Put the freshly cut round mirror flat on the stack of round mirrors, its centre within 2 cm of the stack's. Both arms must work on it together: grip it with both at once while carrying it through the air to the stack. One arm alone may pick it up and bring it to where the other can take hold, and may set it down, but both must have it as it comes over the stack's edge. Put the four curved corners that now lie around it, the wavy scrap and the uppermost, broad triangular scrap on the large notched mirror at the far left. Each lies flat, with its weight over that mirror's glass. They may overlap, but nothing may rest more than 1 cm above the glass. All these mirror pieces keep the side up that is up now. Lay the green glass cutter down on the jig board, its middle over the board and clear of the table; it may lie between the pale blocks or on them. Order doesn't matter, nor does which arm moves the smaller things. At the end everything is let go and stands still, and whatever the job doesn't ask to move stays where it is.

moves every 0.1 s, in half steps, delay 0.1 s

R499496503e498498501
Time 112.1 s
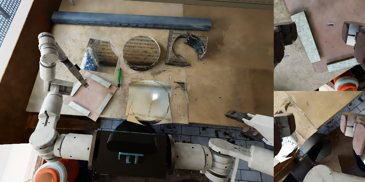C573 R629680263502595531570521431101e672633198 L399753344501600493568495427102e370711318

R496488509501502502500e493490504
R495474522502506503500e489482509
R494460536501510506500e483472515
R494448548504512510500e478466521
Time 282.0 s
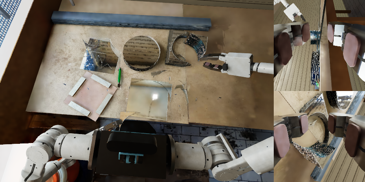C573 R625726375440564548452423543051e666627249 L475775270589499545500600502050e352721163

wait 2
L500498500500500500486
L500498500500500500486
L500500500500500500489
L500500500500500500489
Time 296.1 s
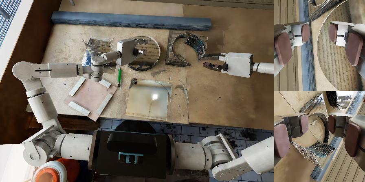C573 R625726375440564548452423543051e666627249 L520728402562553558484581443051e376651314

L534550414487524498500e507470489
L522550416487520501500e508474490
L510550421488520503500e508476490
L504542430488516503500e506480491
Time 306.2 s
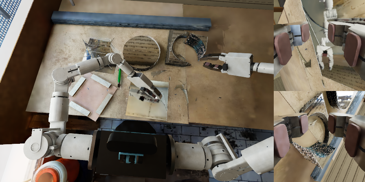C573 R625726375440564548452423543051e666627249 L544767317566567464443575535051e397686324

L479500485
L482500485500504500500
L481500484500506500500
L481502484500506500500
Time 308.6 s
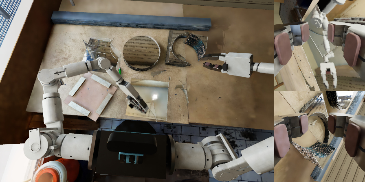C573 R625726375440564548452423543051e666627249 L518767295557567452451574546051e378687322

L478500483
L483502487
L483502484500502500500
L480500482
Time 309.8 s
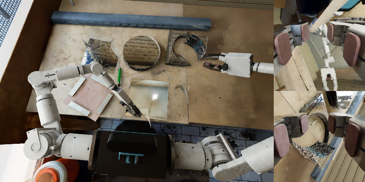C573 R625726375440564548452423543051e666627249 L506767285556567450453574548051e366687318

L478500483
L484500486
L483500484498502501500
L480500482e484514493
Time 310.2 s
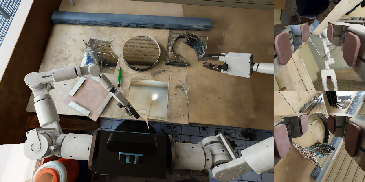C573 R625726375440564548452423543051e666627249 L502767281555567450454574548051e362687316

L482500485e482516490
L490494492
L496486498
L498476501
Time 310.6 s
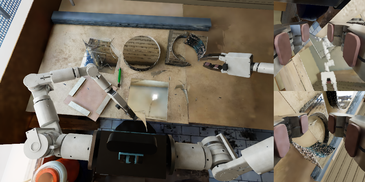C573 R625726375440564548452423543051e666627249 L498767278554567449454574548051e359688315

L498468504
L463456501510502508500
L426446498518502517500
L417440499521500520500
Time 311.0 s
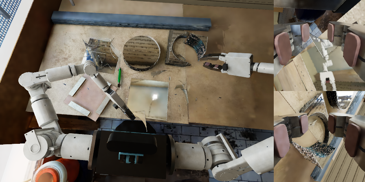C573 R625726375440564548452423543051e666627249 L492759278550571451450570551051e357681314

L418440501521500520500e477428474
L418440501523502519500e483436475
L422440499523500519500
L458466500513500511500
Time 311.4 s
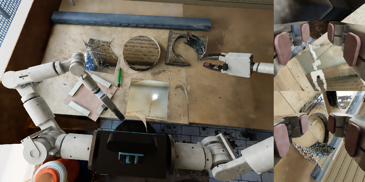C573 R625726375440564548452423543051e666627249 L473746277538585463440553560051e353665309

L493492504
hold
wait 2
L512504500499498498500
L522508501497496495500
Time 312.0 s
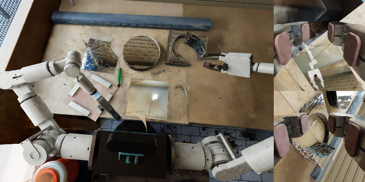C573 R625726375440564548452423543051e666627249 L471743277536587467439549563051e352660307

L523510500495496496500
L524512497496496498500e509528515
L525512499498496497500e509534515
L527510498497496495500
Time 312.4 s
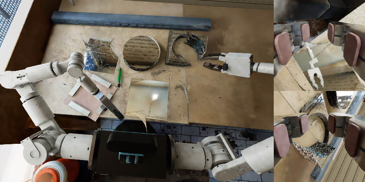C573 R625726375440564548452423543051e666627249 L475746277539586466438552559051e353664308

L521510499495496496500
L521510499
L523510500498496497500
L523510500497496495500e504534510
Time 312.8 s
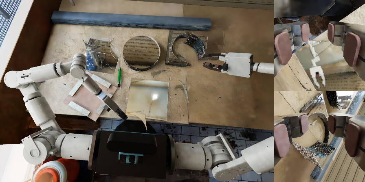C573 R625726375440564548452423543051e666627249 L481747277543583465439555557051e354668310

L523510500495496496500e507540512
L528510499495496496500
L526510500497496495500
L522510498498496497500
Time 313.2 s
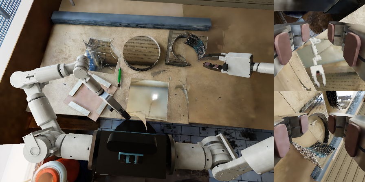C573 R625726375440564548452423543051e666627249 L487750278546581464439559553051e355674312

L521510499498496497500
L523510500497496495500e508534509
L523510500495496496500e511540510
L527508498495496496500
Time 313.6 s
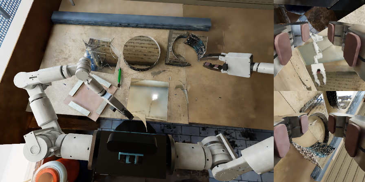C573 R625726375440564548452423543051e666627249 L491752278550579464439561550051e356679313

L528510499498496497500
L525512499498496497500
L521510499496496498500e508532505
L521510499496496498500e508536505
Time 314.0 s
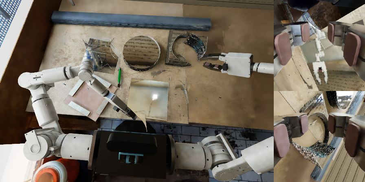C573 R625726375440564548452423543051e666627249 L497754278553577464439564546051e358683314

L527508498497496495500
L525510499497496495500
L523512500497496495500
L523512500495496496500
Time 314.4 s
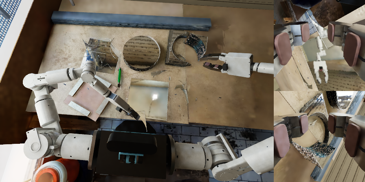C573 R625726375440564548452423543051e666627249 L503756278557574465440567543051e360689315

L525510499496496498500
L522510498498496497500e511532503
L521510499498496497500e507538500
L524508497495496496500
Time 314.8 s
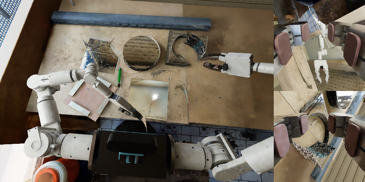C573 R625726375440564548452423543051e666627249 L507759278560572465440570540051e361694316

L525510499497496495500
L525512499497496495500
L525510499495496496500
L525510499496496498500
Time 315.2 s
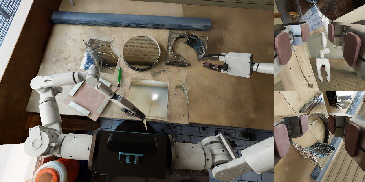C573 R625726375440564548452423543051e666627249 L513760278564568465442573536051e363699316

L521510499498496497500e512530500
L509518499e506536494
L503524498
L502526499
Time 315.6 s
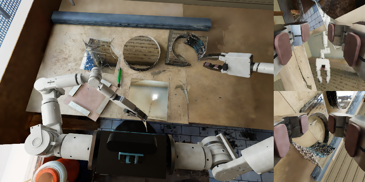C573 R625726375440564548452423543051e666627249 L516764278566567465442574533051e364704315

L500524500
L488514500498508501500
L479504501500514500500
L479502501500518500500e514520501
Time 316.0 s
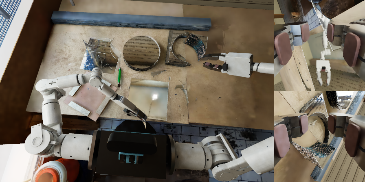C573 R625726375440564548452423543051e666627249 L515767278565566463444575536050e365707315

L479500496498524501500e526518505
L482498494498524501500
L484500496500524500500
L485500495500524500500
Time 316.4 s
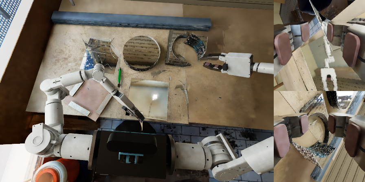C573 R625726375440564548452423543051e666627249 L511767277557566452452575546050e370710316

L484500493500524500500
L482502494500524500500
L482502494498524501500
L482500494498524501500
